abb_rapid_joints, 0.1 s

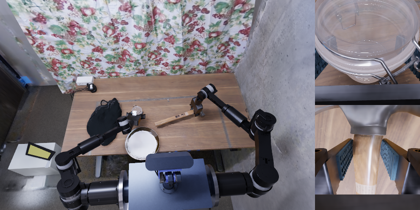R joints -10 69 -50 76 71 106, 612 -277 78, 24 -4 -97, -93 -29 -22, 38. L joints 25 61 -81 157 -45 111, 641 163 67, 75 -14 -64, -18 -98 0, 77. Camera -138 44 1384, 54 -3 -84, -6 -100 -1
T_ROB_R: MoveAbsJ [-10.3,69.3,-50.3,75.7,70.6,105.7], vmax, fine, tool0;
T_ROB_R: g_MoveTo 37.7;
T_ROB_L: MoveAbsJ [24.5,60.6,-80.8,157.3,-45.2,110.7], vmax, fine, tool0;
T_ROB_L: g_MoveTo 76.7;

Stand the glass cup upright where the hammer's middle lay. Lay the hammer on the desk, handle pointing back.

T_ROB_R: MoveAbsJ [-10.0,66.0,-51.2,77.9,68.7,91.3], vmax, fine, tool0;
T_ROB_R: g_MoveTo 0.4;
T_ROB_L: MoveAbsJ [24.4,64.2,-77.9,156.4,-44.2,112.7], vmax, fine, tool0;
T_ROB_L: g_MoveTo 35.9;
